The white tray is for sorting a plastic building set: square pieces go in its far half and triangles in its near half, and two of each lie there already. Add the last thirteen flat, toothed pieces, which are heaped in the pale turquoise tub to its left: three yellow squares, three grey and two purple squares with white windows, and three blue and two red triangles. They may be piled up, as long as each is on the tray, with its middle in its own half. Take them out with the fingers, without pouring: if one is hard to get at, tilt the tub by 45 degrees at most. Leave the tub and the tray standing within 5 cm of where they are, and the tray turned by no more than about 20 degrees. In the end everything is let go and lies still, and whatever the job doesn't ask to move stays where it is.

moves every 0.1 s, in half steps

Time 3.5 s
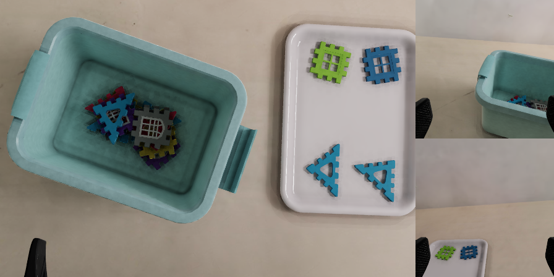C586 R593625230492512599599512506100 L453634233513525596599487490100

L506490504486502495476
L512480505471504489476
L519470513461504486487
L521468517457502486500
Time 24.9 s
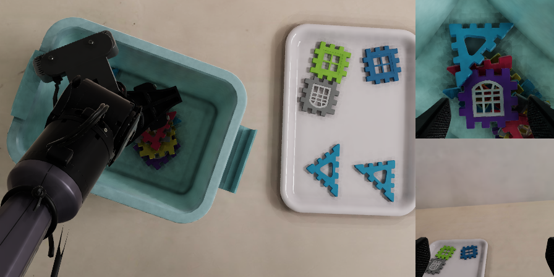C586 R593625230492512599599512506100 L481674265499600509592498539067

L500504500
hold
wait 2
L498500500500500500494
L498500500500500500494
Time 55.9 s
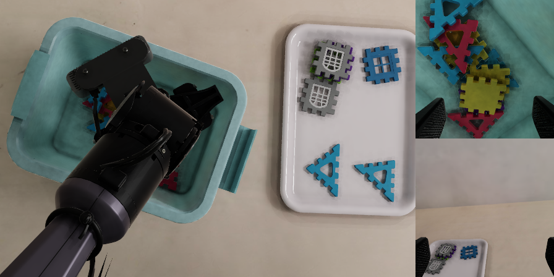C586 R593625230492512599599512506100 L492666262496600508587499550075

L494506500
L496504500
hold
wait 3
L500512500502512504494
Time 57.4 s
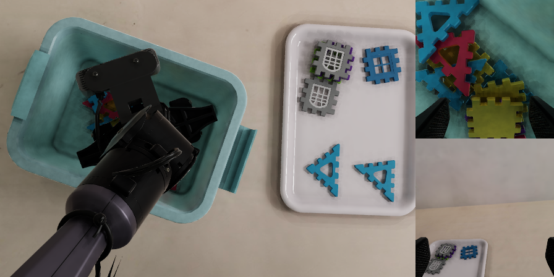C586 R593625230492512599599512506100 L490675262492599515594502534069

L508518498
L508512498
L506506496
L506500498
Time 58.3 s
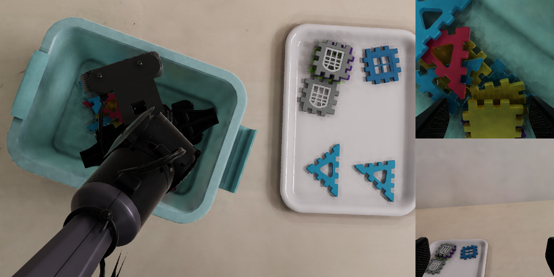C586 R593625230492512599599512506100 L490677262493599515595502532069

hold
hold
hold
L500500500500502500494
L500500500500500500494
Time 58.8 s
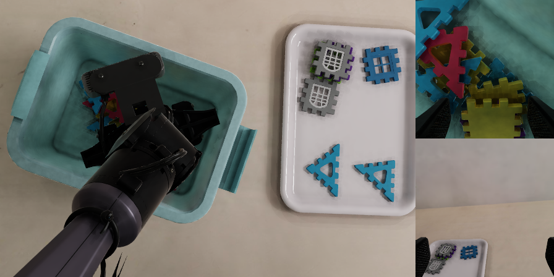C586 R593625230492512599599512506100 L490677262493599515595502532067

L500500500500500500488
L500500500500500500488
L500498500500500500488
L500500500500500500488
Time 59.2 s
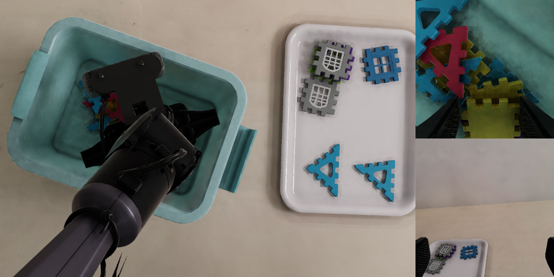C586 R593625230492512599599512506100 L490677262493599515595502532048

L500500500500500500488
L500500500500500500488
L500500500500500500488
L500500500500500500494
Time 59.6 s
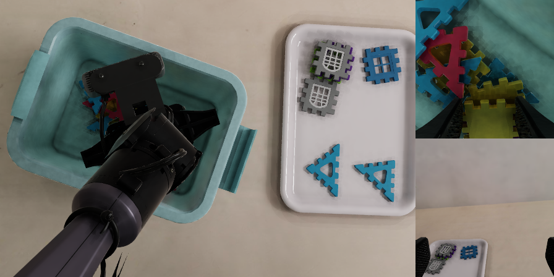C586 R593625230492512599599512506100 L490677262493599515595502532044

L500500500500500500494
L500500500500500500494
L500500500500500500504
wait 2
L498482504
L496464508500502500500
L503424520502514498500
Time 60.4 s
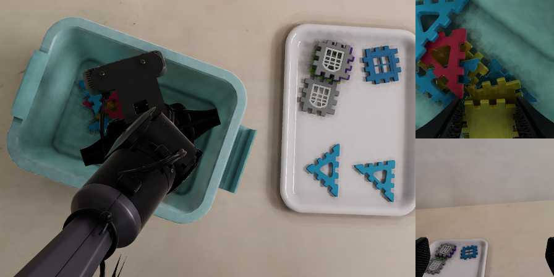C586 R593625230492512599599512506100 L491675262493598516596502529044

L511388532502522496500
L523378533502534494500
L531382529500538494500
L541400522500542494500
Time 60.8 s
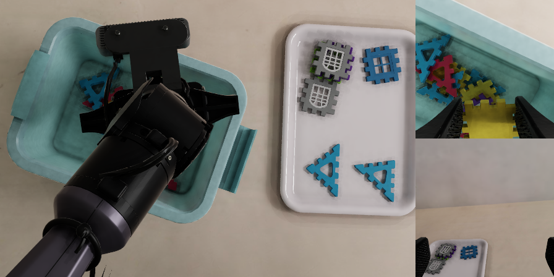C586 R593625230492512599599512506100 L496657268499598519600499509044

L547414518500544494500
L553428516500544494500
L561436513500546496500
L568452509500546498500
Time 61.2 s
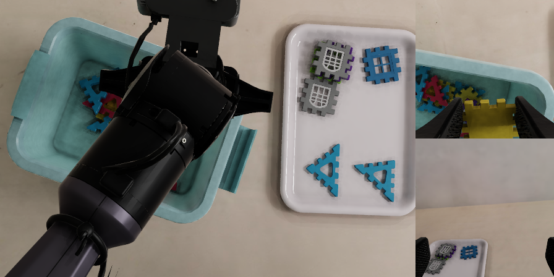C586 R593625230492512599599512506100 L504645273507598521599497484044

L572464507500546498500
L578476505500546500500
L582484504502546500500
L586494502504546502500
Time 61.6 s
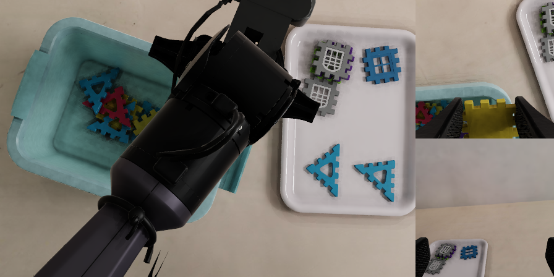C586 R593625230492512599599512506100 L517642275511597520591498459044

L586500500504546502500
L588510498504546502500
L588514498506546502500
L562510495504530502500
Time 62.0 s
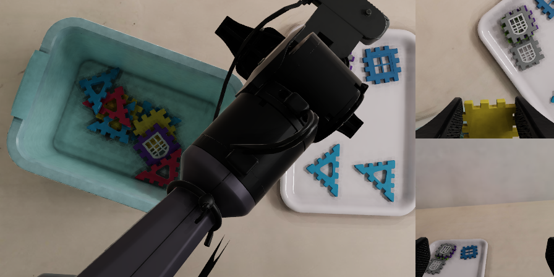C586 R593625230492512599599512506100 L531645275515597521578501437044

L560514493504530502500
L566518495506532502500
L552514498504528500500
L558520495506530502500
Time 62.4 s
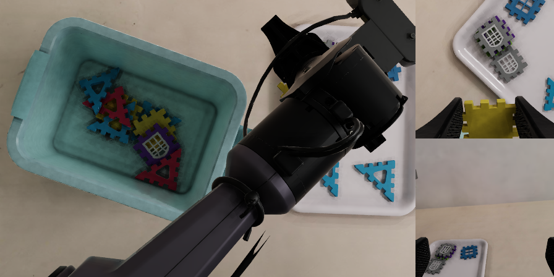C586 R593625230492512599599512506100 L540649274517596520566504425044

L566524497508534500500
L556516500506528500500
L560522497508530498500
L566524499510534498500
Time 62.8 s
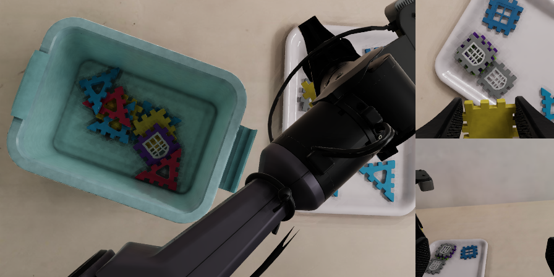C586 R593625230492512599599512506100 L548654274519596520552508415044

L554518500508528498500
L560526497508530498500
L560528497508530498500
L556526498508528496500
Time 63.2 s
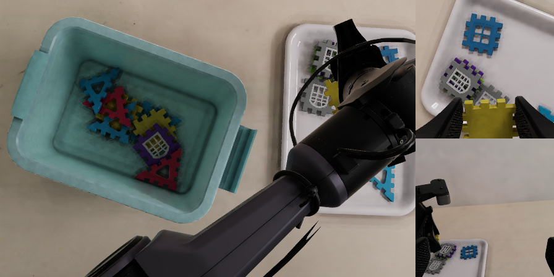C586 R593625230492512599599512506100 L557660273521596520537511408044

L548526496506522496500
L540524498504516494500
L534520498502512494500
L530516499502510494500
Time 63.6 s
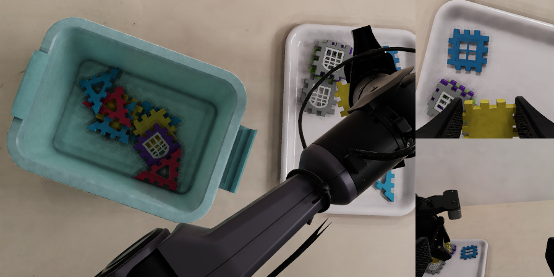C586 R593625230492512599599512506100 L561666273523595520528513405044

L528510499502508494500
L524506499502506494500
L524504499502506494500
L522504499500504494500
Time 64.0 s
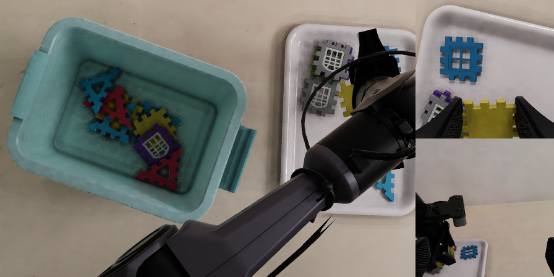C586 R593625230492512599599512506100 L564669273524595520524514404044

L522502499500504494500
L520502497500504494500
L516498495
L512494495
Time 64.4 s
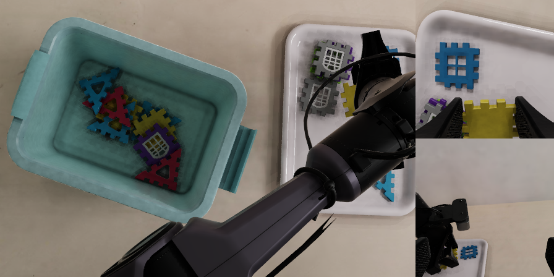C586 R593625230492512599599512506100 L565671273524595520522515404044

L512490497
L510488500
L510488500
L510488500
L508490500
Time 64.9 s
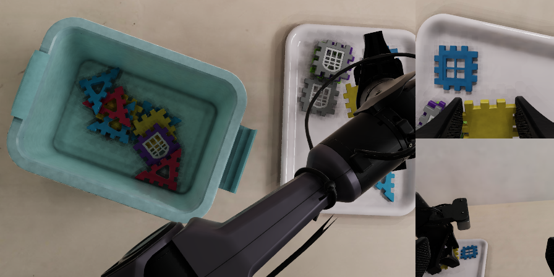C586 R593625230492512599599512506100 L566671273526595520522514404044

L506492500
L502494500
L500496502
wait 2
L500506500
L500514500
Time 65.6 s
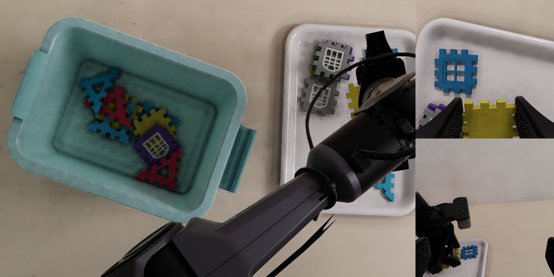C586 R593625230492512599599512506100 L567671273527594520523514404044

L498520500
L498522500498500502500
L498522500
L498522500
